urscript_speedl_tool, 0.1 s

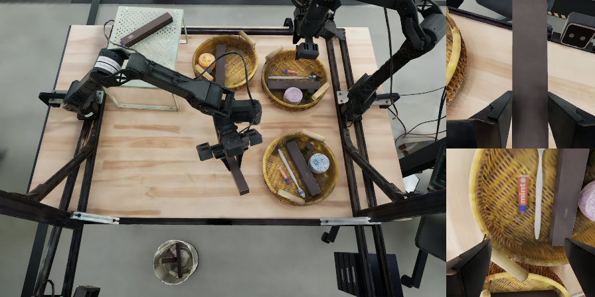R 247 720 617, -13 99 -1, -2 -2 -100, 63. L 33 766 223, 21 71 -67, -95 -2 -32, 27. Camera 854, 0 94 34, 100 0 0

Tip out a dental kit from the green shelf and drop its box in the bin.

speedl(in_tool([0.000, 0.000, 0.000, 0.00, 0.00, 0.00]), a=5) # right
rq_move(55) # right
speedl(in_tool([0.022, 0.016, 0.034, 0.01, -0.09, 0.01]), a=5) # left
rq_move(184) # left
